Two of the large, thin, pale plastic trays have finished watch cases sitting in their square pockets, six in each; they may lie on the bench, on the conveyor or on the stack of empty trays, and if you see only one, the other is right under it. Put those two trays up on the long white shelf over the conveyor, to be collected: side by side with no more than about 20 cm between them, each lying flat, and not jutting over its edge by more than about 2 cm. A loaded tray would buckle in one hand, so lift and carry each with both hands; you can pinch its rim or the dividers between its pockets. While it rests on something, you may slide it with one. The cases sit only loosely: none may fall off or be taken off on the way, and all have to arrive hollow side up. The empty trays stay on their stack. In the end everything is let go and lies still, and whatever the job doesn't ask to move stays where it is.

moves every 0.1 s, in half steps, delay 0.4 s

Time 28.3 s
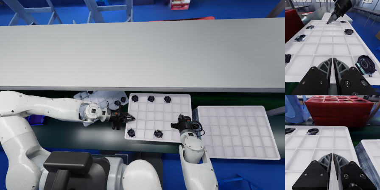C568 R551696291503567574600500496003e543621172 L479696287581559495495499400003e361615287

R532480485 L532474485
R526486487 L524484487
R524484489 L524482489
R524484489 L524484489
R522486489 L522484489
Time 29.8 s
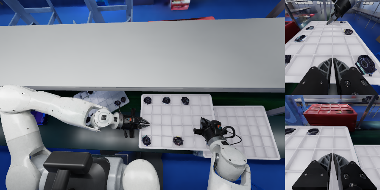C568 R573676282501567574600501498003e536616167 L501675275581558497497500400003e378607290

R524484489 L524484489
R522486489 L522486489
R522486489 L522486489
R524484489 L524486489
R524484489 L524484489
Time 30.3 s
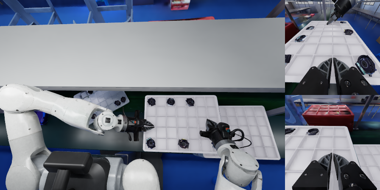C568 R579672279501567574600501498003e536615167 L507672272581558498497500400003e383605291

R524484489 L522484489
R525484491 L525484491
R523486491 L523486491
R523486491 L521486492
R523486491 L523486491
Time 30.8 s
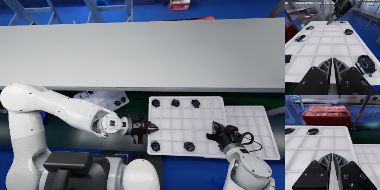C568 R584669275501567574600501498003e536614167 L512668269581558498497500400003e389604291

R525486491 L525486491
R525486493 L522486489
R525484493 L523484491
R523486493502498498497 L521486492
R523486491 L523486491
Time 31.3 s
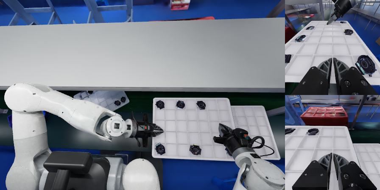C568 R589666272501567574600501498003e536613168 L517665266581558498497500400003e394603291

R525486491 L522486489
R523486493 L522486489
R521488494 L521488492
R519488494 L519488492
R518490496 L515488495
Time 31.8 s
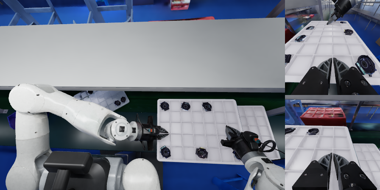C568 R596662269501567574600500499003e537612169 L523662263581558498497500400003e401601290

R516490497 L515490495
R512492500 L511494496
R512494500 L509494496
R512494500 L509494496
R512492498 L509492496
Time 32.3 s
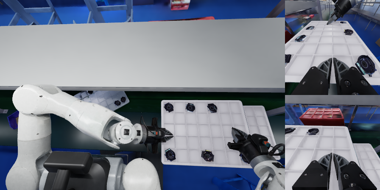C568 R600660266501567574600500499003e538611170 L528659260581558498497500400003e405600289

R512492498 L509492496
R512494500 L509494496
R510496500 L508496498
R508496500 L508496498
R508494500 L506494499
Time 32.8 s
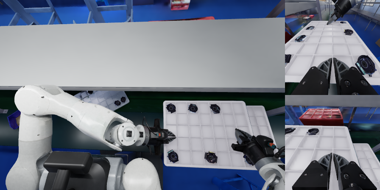C568 R602658265501567574600500499003e539610171 L530658259581558498497500400003e408600288

R508494500 L506494499
R506496501 L506496499
R507498503 L504498499
R507496503 L504498499
R506496501 L504496499
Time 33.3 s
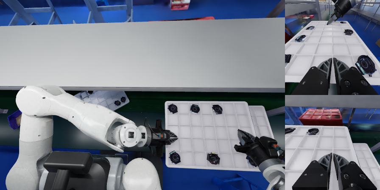C568 R604657264501567574600500499003e539610172 L532657258581558498497500400003e409600288

R506496501 L504496499
R506496501 L506496499
R508496500 L506496499
R506496501 L504496499
R507496503 L504496499
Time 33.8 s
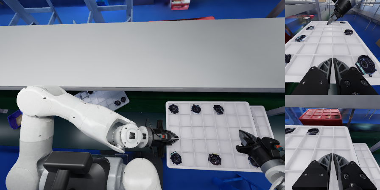C568 R605657264501567574600500499003e540610172 L533656257581558498497500400003e410599287

R507496503 L506496499
R506496501 L506498499
R504498501
R503498504
R501498504
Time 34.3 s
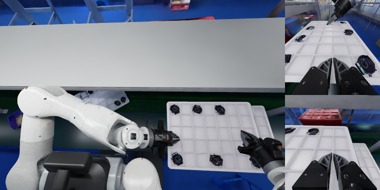C568 R606656263501567574600500499003e540610173 L534655257581558498497500400003e411599287

R501498504
R503498504
R501498504
hold
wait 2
R500492500 L498492500
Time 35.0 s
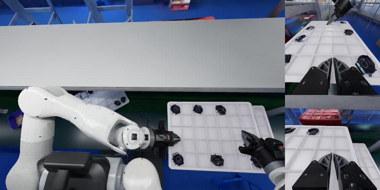C568 R607656263501567574600500499003e540609173 L535655257581558498498500400003e412599287

R500484500 L500484498
R501468496 L500468498
R501456494 L499456496
R501438494 L500436498
R502424491500504500497 L500422498
R503418493 L502416498
R503418493 L502416498
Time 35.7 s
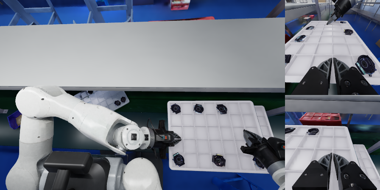C568 R607652263501567574600500499003e540609173 L535652257581558498498500400003e412598286

R503420495 L500416500
R502420498 L500416502
R499426516 L498424519
R497434533 L495430536
R495460534 L493454536
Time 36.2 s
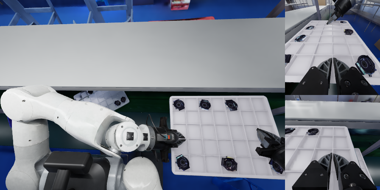C568 R607632263501567575600500498003e539601176 L535631256581559498498500400003e409591282

R495482527 L494476530
R497490525 L495484527
R497490525 L495484527
R497490525 L495484527
R498492521 L496486521e488488492
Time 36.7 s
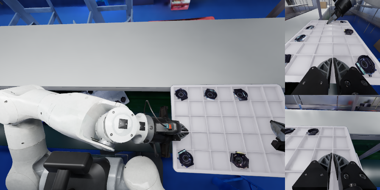C568 R606616268502567575600500498003e539594182 L534616262581558498497501400003e406587280

R498494521 L497490523e488486490
R497494525e502486518 L495490527
R495494527e502486518 L494490530
R495496526 L494492530
R497494527 L496492529
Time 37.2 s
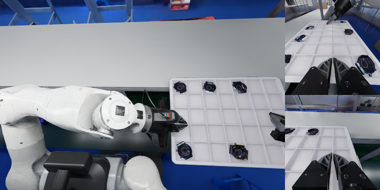C568 R605613274502567574600500498003e540592185 L533613267581558498497500400003e404586280

R497498523 L497494525e490488490
R497502523 L495498526e489484488
R495502527 L494500530
R494506530 L492502532
R493506528 L494502530
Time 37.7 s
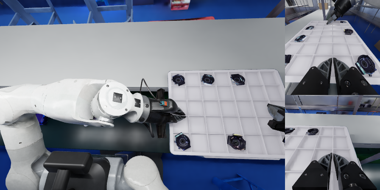C568 R603611281502567574600499498003e541590189 L531611275581558498497501400003e402586280

R495506527 L494502530
R497506523 L495502526e493492493
R495508524e499488516 L493504526e492488491
R493506528e500488518 L494502530
R495506526 L494504530
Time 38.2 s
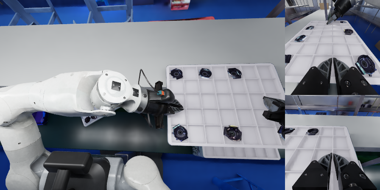C568 R602610288502567575600499498003e543590192 L530610281581558498497501400003e400585279

R495506526 L494504530
R493510528 L494506532
R495508524 L495506526e497496496
R495508524 L495504526e497492495
R493506528 L492504530
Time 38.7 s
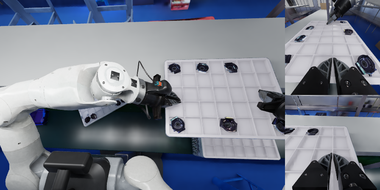C568 R601611294502566575600499498003e543588196 L529611288581558498497501400003e399584279

R494506530e498488521 L492504532
R493508528e497486523 L494504532
R495508524 L496506529
R496504519 L497504523
R496506521 L495504526
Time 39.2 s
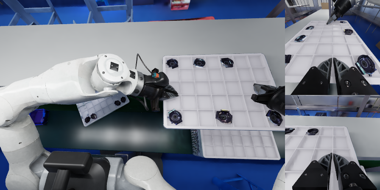C568 R599613301502566575600500498003e545588199 L527612295581558498497501400003e399584279

R495508527 L494506530e502498498
R494508530 L494506532e502498498
R493508528 L494506532
R495508527e497488523 L496506529
R496508521e494488522 L497506525
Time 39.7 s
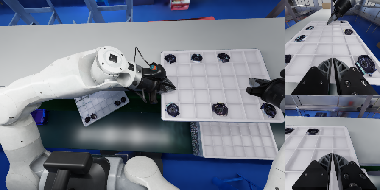C568 R598613308502567575600499498003e545586203 L526613301581558498497500400003e399586280

R498508519 L497504523
R497504525 L495504527
R495506527 L494506532
R495510527 L496508531
R495508527 L496508529
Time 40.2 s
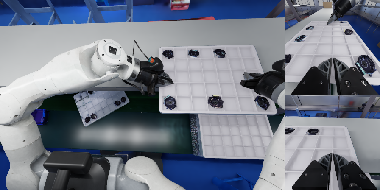C568 R597615315502567575600500498003e546585208 L524614308581558498497500400003e400586281

R496508521 L495506526
R494508522 L495506526
R495508526e495490526 L496506529
R495508527e494490530 L496508531
R495508526 L496508529
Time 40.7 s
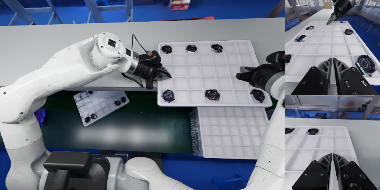C568 R595616321502567575600499498003e546585213 L523615315581558498497501400003e401588282

R495506527 L494506530
R496504521 L495504526
R496506521 L497506525
R495508526 L495508527
R493510528 L496508529
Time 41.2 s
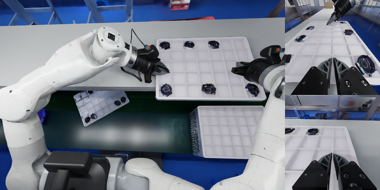C568 R594617328502566575600500498003e546584218 L522616322581558498497500400003e403590283

R495508526 L495508527
R496508521 L497508525
R496508519 L497508523
R495506515 L498506519
R497506513e493494518 L497506517
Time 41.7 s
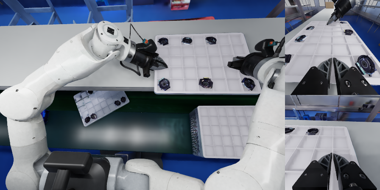C568 R593618334502567575600499498003e546584223 L520617328581558498497500400003e405591284

R497508513e493494518 L497508515
R496508511 L497510515
R498506511 L498508513
R498504511 L498506513
R498504509 L498506513
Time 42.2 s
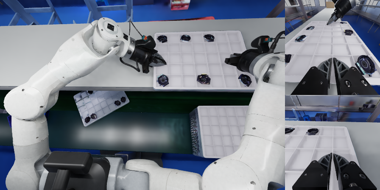C568 R592619339502566575600500498003e546584228 L520618333581558498498500400003e408593284

R498504509 L498506511
R498502509 L498506509
R497502507 L498506509
R499502504 L500506508
R499502504 L500504508
